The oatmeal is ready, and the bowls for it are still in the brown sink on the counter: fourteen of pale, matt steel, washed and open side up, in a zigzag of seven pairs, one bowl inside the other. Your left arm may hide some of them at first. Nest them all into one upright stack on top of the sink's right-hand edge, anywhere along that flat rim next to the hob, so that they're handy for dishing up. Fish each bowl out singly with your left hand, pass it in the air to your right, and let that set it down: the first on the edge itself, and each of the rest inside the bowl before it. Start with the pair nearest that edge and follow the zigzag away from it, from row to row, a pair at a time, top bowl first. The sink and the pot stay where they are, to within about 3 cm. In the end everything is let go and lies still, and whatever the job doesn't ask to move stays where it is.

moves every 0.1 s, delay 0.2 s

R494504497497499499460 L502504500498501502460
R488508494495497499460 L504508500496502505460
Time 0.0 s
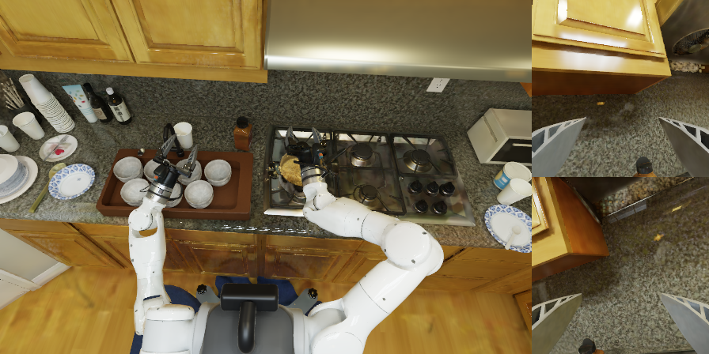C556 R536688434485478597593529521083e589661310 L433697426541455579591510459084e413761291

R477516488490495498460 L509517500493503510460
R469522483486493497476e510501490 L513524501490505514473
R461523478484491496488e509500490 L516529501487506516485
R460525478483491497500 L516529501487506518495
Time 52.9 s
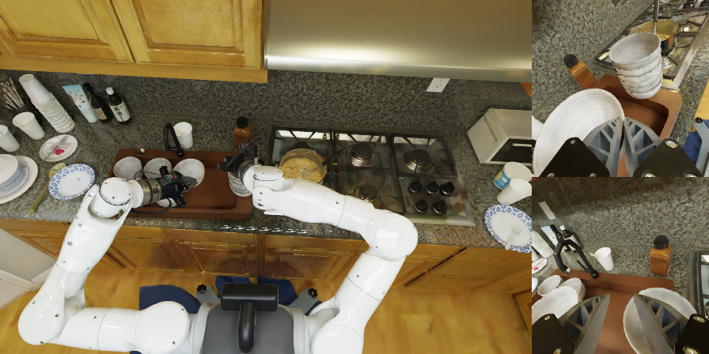C556 R471697406460551576591526531025e575660320 L448714392560558554547529417004e375700283

R481490495 L517472498502510498496e508502527
R492495498 L508485499501505499496e505503515
R496497499e497503504 L503493501
R500498500e500504503 L499497500
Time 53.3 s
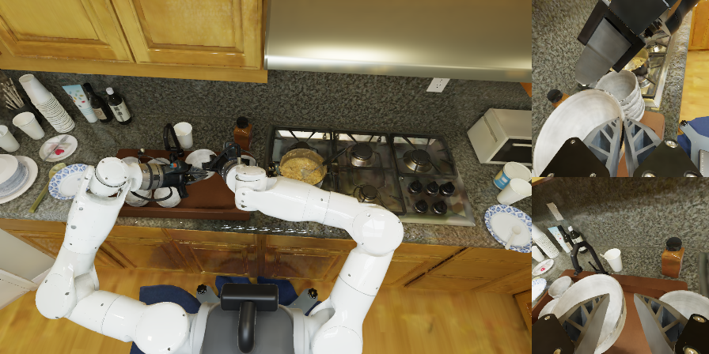C556 R463694404459551576591526532025e568657322 L457702391570556545533530411004e378700294

L500498500
R500498500
hold
hold
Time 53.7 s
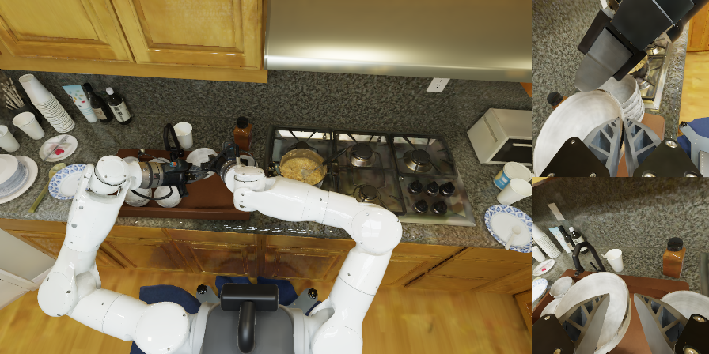C556 R462693404459551576591526531025e567658323 L457702391570556545533531411004e378701295

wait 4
R497503504
R494507509501500499500
R495515509
R497520509
R499517506e498511509
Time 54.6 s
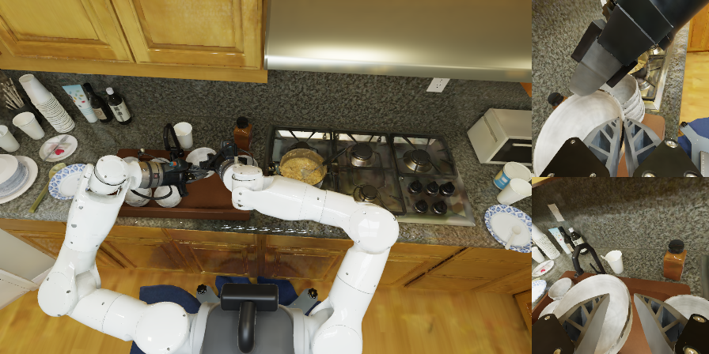C556 R461695407460550577592525532025e566659324 L457702391570556545533531411004e378701295

R499513503e499510508
R499506501499500500475
R499502500500500500475
R499501499500500500488
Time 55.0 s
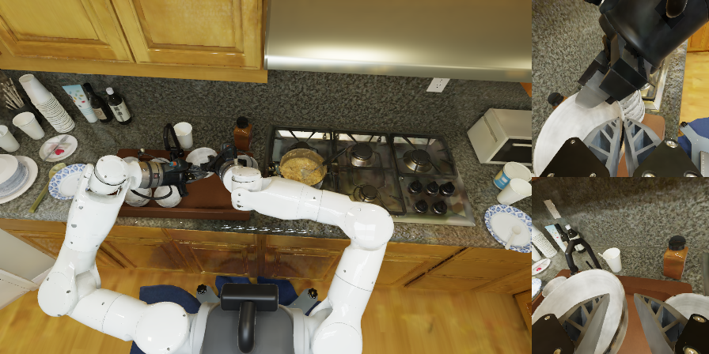C556 R461700409460551577592525531012e565662327 L457702391570556545533531411004e378701296

hold
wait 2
L498500500500499500522
L498499500500499500522
L495492496500500500516
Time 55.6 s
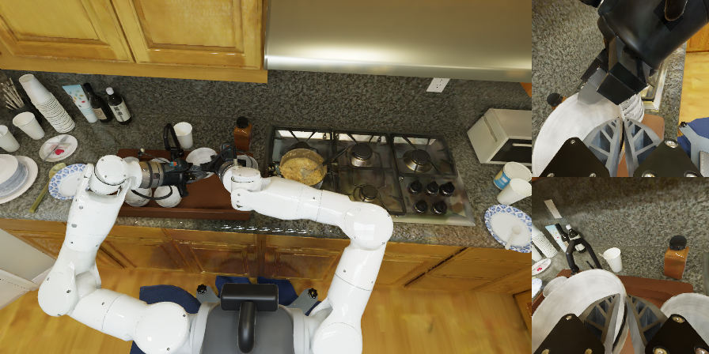C556 R461700408460550577592525531003e565662327 L457701391570556545533530411007e378701296

L493486493
R506500502 L477484490500495500500
R513500504 L463485488499489500500
R526501509499500502498 L463504493499483501500
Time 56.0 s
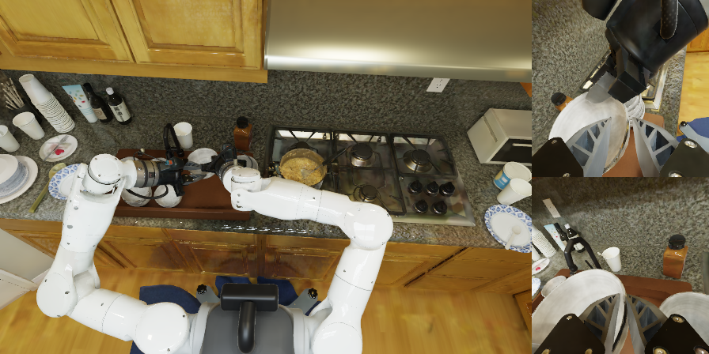C556 R461701408460551576592524532003e567662326 L452697389568556547536530412023e377700291

R535503511499500503498 L470524500499480501500
R546505515499501504498 L477541504498480502500
R550506515498501504498 L481545507497480502500
R548505515498501503498 L485549508497479502500
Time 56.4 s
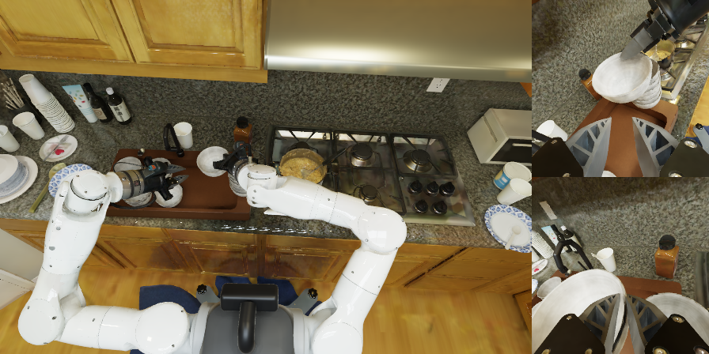C556 R474702412458550576591528532003e577666323 L437702390552555565560531426023e375698278

R543503514499500503498 L486550509497479502500
R531503510 L489552508496480501500
R522502507499501502498 L489551509497480501500
R509500502 L489551509497480501500
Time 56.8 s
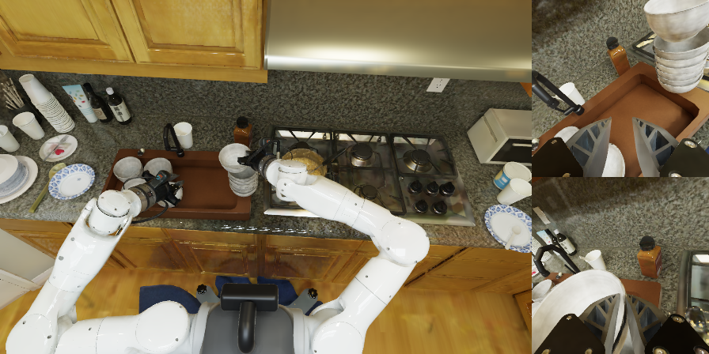C556 R492704417457550575590532531003e588670318 L429719396527557577581530449023e374698270

R503499501 L491550510497480501500
L492550510497480501500
L492550510497481500500
L493548509497482500500
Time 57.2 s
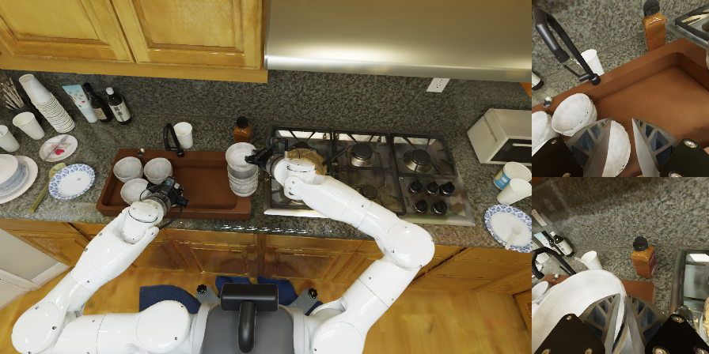C556 R494704418457550575590533530003e591672317 L421737402500559581593531478023e375700277

L492545509497482500500
L495534506497487500500
L498525504498492500500
L499513502499497500500
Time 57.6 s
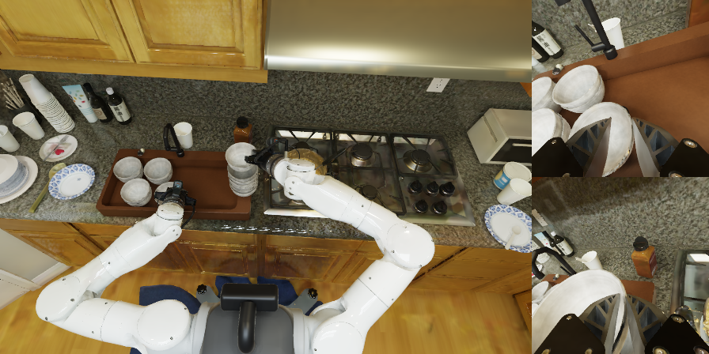C556 R494704418456550575589533530003e591672317 L417753406480561577595531501023e377706290

L502508499
L501503499
L501503499
L501503499
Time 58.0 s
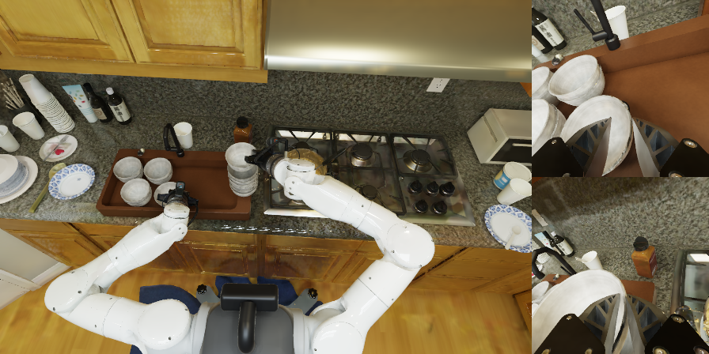C556 R494704418456550575589533530003e591672317 L416756407477561576595531504023e378708293

L501503499
L501502499
hold
hold
hold
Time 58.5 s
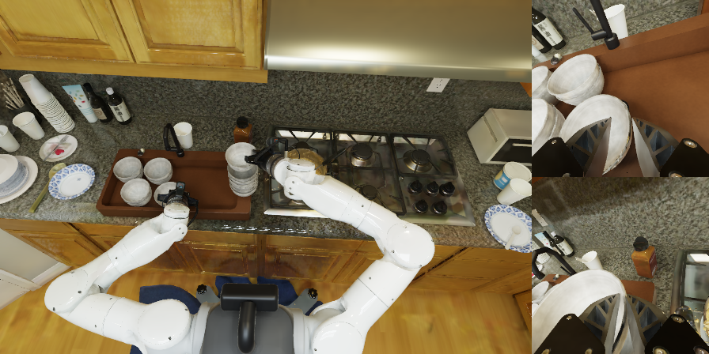C556 R494704418456550575589533530003e591672317 L417756407477561576595531503023e378708293

R500507500 L500504501
R499513501 L500508502
R499522500 L500513504
R498525499 L501515505
R498525498 L501516504
R499522499 L501515504
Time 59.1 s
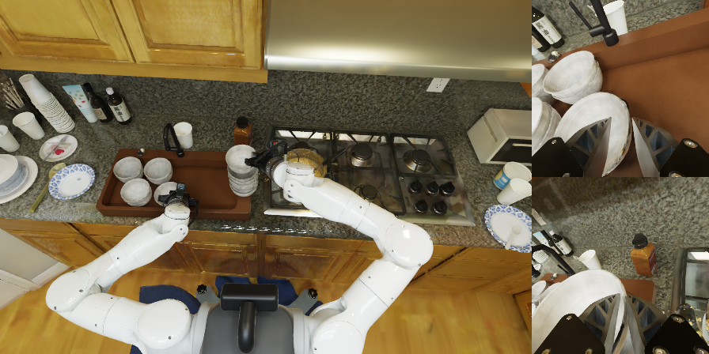C556 R493711418456550575589533530003e591674318 L416761408477561576595531503023e378709294

R500515499 L501511503
R500510499 L501507503
R499503499501500500524 L501503502500500500476
R499502499501500499524 L502501501500500499476
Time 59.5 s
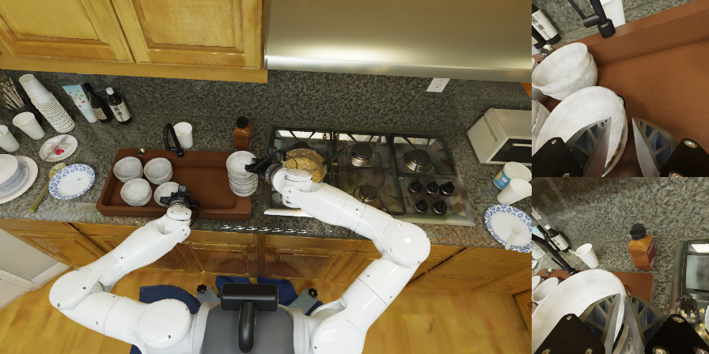C556 R493717418456550575589533530003e591676319 L416765409477561576595531503023e379711295

R500501499500500499516 L502500501501500499488
L501500501501500500495
L501500500500500500495
L501500499500500500495
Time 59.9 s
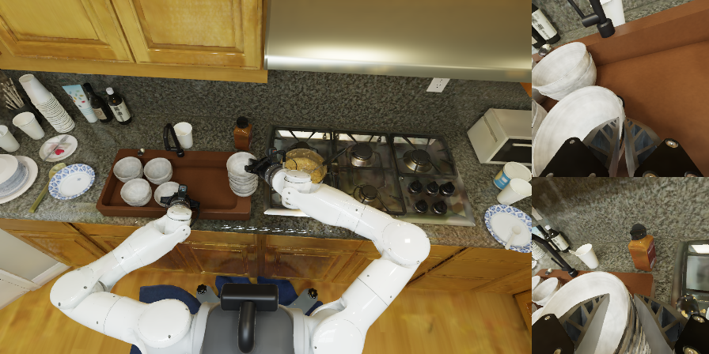C556 R493717418456550575590533530025e591676319 L416765409477561576595531503005e379711295

hold
R501498498 L501490500
R501495497 L501481500
R503489494 L503462499501502500495
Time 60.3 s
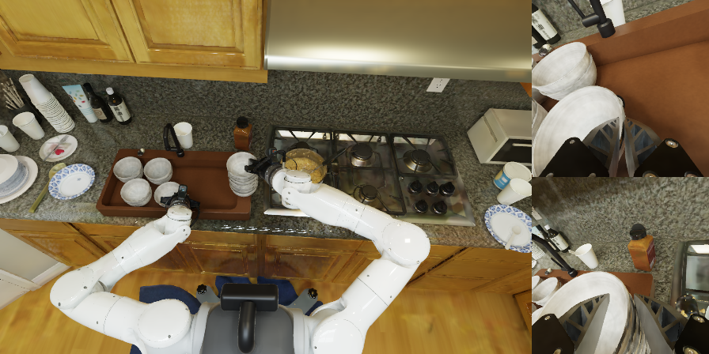C556 R493717418457550575590532530025e592676318 L416765409477562575595531503005e379710294

R504484493 L505449496502505500495
R502478492 L516446487504513499495
R500476491501500499500 L526452477504520499495
R491473491502499497500 L528457473503522500495
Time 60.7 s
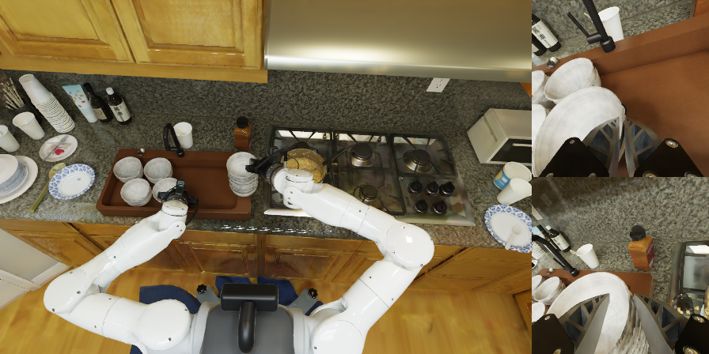C556 R494712415457551575590532530025e592674317 L421750405486562577595530493005e377706289

R483471492502499496500 L527457474503522499495
R477471493503500496500 L526458480504522499495
R476472493503500496500 L523459485504522499495
R472476491502499497500 L523460490503522499495
